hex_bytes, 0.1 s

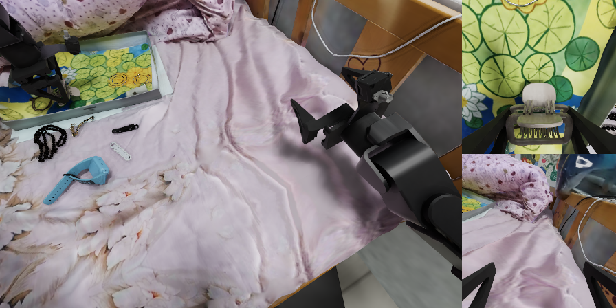R 158 261 274, -41 5 91, 85 -33 41, 99. L -418 368 382, 5 100 2, 49 0 -87, 62. Base. Camera 401, 0 87 48, 100 0 0

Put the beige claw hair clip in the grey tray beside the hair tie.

80080080080080080001F7FD8068218008008007DE800800800
